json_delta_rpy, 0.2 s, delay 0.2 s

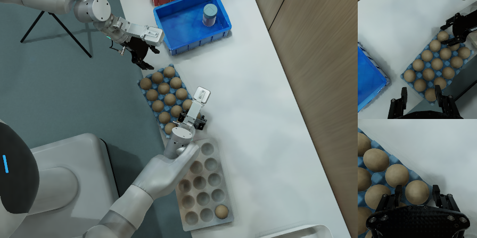R 604 72 53, 37 44 -82, 77 -63 0, 49. L 515 254 202, 48 -31 -82, -56 -83 -1, 49. Camera 470 -191 1230, 7 22 -97, 96 -29 0

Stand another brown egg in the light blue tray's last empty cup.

{"right": {"position": {"x": -3.7, "y": -3.9, "z": 27.7}, "grip": 0.70}, "left": {"grip": 0.70}}
